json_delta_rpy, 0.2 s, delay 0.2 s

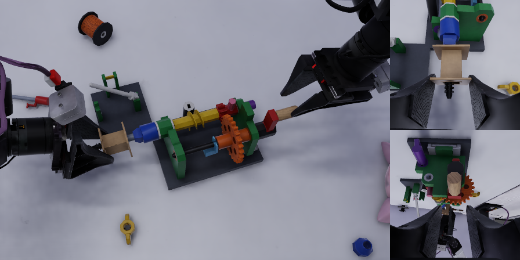R 346 -186 166, -6 34 -94, -95 -31 -5, 34. L 300 132 89, 24 -91 -33, -95 -29 11, 46. Camera 3 12 706, 47 -5 -88, -1 -100 5

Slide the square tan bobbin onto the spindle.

{"left": {"position": {"x": 0.0, "y": -0.1, "z": -0.4}, "rotation": {"roll": -0.1, "pitch": 0.2, "yaw": 0.1}, "grip": 0.00}}
